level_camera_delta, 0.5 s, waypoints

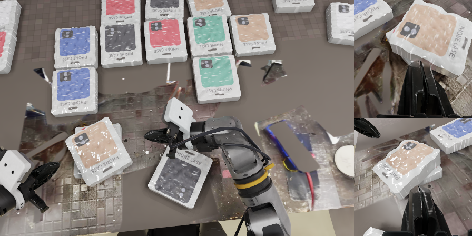R -59 582 190, -91 41 8, 20 24 95, 0. L -257 588 125, 48 59 65, 81 -3 -58, 0. Camera 680, 0 93 37, 100 0 0

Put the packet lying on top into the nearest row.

R472507506509490488500 L506507505503504501500
